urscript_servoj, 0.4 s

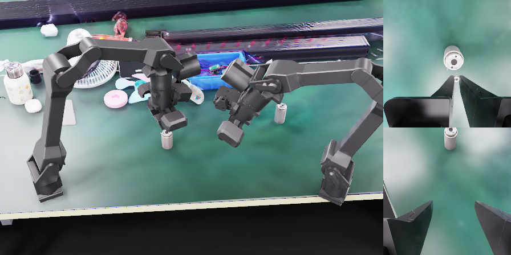R joints 10 73 52 -40 0 0, 112 -92 128, 18 45 -88, 93 -37 0, 53. L joints 4 107 85 -69 0 -1, 168 83 93, -1 2 -100, -86 -50 -1, 5. Camera -828 -13 1036, 72 1 -69, 1 -100 0
servoj([0.1688, 1.2732, 0.9130, -0.7041, 0.0055, 0.0076]) # right
rq_move(97) # right
servoj([0.0652, 1.8718, 1.4872, -1.2094, -0.0013, -0.0133]) # left
rq_move(240) # left

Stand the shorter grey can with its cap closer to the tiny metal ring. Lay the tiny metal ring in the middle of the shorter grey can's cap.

servoj([0.1707, 1.2720, 0.9110, -0.7034, 0.0055, 0.0084]) # right
servoj([0.0650, 1.8818, 1.4933, -1.2036, -0.0024, 0.0049]) # left
rq_move(252) # left
